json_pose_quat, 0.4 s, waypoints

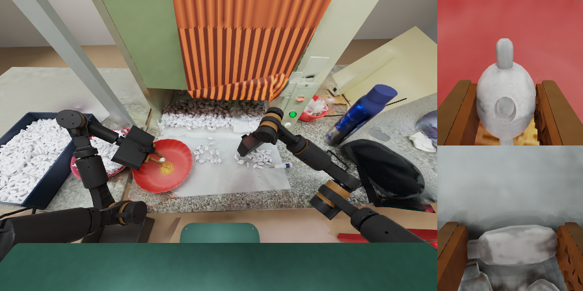R 503 -132 14, 15 11 -98, 59 -81 0, 30. L 426 237 77, -13 -73 -67, -99 17 1, 18. Base. Head 0 57. Camera 147 2 610, 54 0 -84, 0 -100 -1
{"right": {"position": [0.503, -0.132, 0.014], "rotation": [0.029, -0.946, -0.310, -0.087], "gripper": 0.030}, "left": {"position": [0.426, 0.237, 0.077], "rotation": [0.311, 0.590, -0.698, 0.259], "gripper": 0.018}, "base": [0.000, 0.000, 0.000], "head": [0.000, 1.000]}

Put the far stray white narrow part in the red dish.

{"right": {"position": [0.497, -0.127, 0.066], "rotation": [0.024, -0.947, -0.309, -0.083], "gripper": 0.024}, "left": {"rotation": [0.311, 0.591, -0.698, 0.258], "gripper": 0.012}}
